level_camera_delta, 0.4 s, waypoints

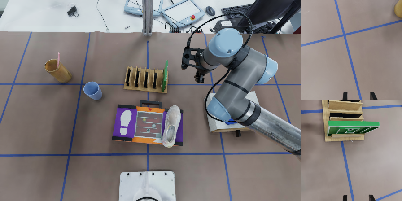R 235 621 377, 7 96 27, 17 -28 94, 39. L -804 580 232, 4 100 8, 97 -2 -24, 42. Camera 820, 2 94 35, 100 -2 0

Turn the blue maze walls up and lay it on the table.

R689537411468457502501 L500500500500500500499
